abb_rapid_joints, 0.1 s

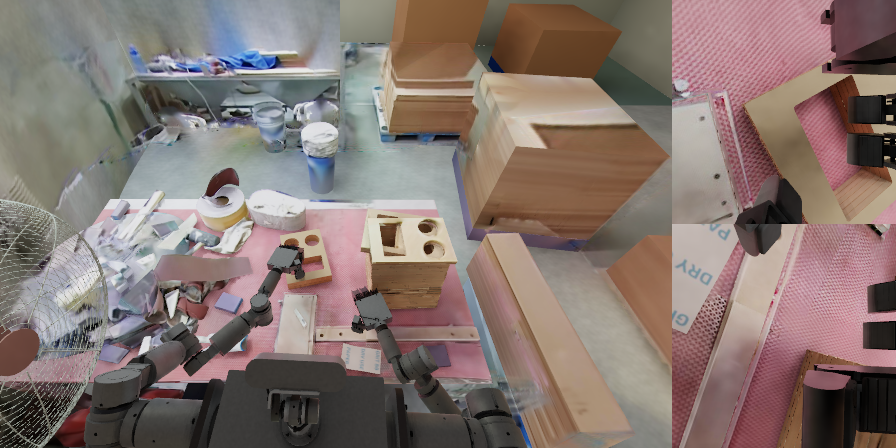R joints -103 90 -144 129 127 45 26, 418 -148 133, 6 12 -99, -98 18 -4, 80, tips -59 -48 146, -84 -142 146, -58 -157 143, -6 -90 64. L joints -126 -89 -44 55 -124 23 -88, 628 127 107, -12 -29 -95, 95 23 -19, 50, tips -57 80 131, -65 135 125, -42 160 128, -11 105 32. Camera -100 -66 1216, 67 3 -74, 5 -100 1
T_ROB_R: MoveAbsJ [-103.2,90.0,-144.1,128.9,127.2,45.3,26.1], vmax, fine, tool0;
T_ROB_R: g_MoveTo 79.9;
T_ROB_R: Set_thumb [-59.2,-48.4,146.5];
T_ROB_R: Set_index [-84.1,-141.8,146.1];
T_ROB_R: Set_middle [-57.7,-157.0,142.8];
T_ROB_R: Set_ring [-5.7,-89.9,63.6];
T_ROB_L: MoveAbsJ [-126.2,-89.1,-44.0,55.4,-124.3,23.4,-88.5], vmax, fine, tool0;
T_ROB_L: g_MoveTo 50.3;
T_ROB_L: Set_thumb [-57.2,79.6,130.8];
T_ROB_L: Set_index [-64.5,135.3,124.5];
T_ROB_L: Set_middle [-41.9,160.3,128.5];
T_ROB_L: Set_ring [-11.0,104.8,32.3];

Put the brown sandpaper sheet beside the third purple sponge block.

T_ROB_R: g_MoveTo 81.4;
T_ROB_R: Set_thumb [-59.4,-48.7,146.4];
T_ROB_R: Set_index [-84.2,-141.9,146.1];
T_ROB_R: Set_middle [-57.6,-156.8,142.8];
T_ROB_R: Set_ring [-5.6,-90.0,63.9];
T_ROB_L: MoveAbsJ [-126.8,-88.9,-43.3,55.6,-127.1,23.7,-86.2], vmax, fine, tool0;
T_ROB_L: g_MoveTo 52.1;
T_ROB_L: Set_thumb [-56.5,79.7,130.4];
T_ROB_L: Set_index [-64.4,135.1,124.4];
T_ROB_L: Set_middle [-41.7,160.0,128.4];
